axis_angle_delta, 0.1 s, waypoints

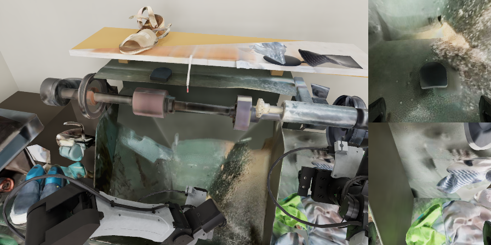R 273 -270 312, 83 2 -56, 2 -100 -1, 98. L 246 38 76, 67 0 -74, -2 -100 -2, 86. Camera -155 -6 776, 77 14 -62, 19 -98 1

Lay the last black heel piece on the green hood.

right position: 0.0 0.0 0.0; gripper: 9.8
left position: 1.2 -0.1 -3.4; rotation: -0.19 -0.70 0.69 3.3; gripper: 8.7
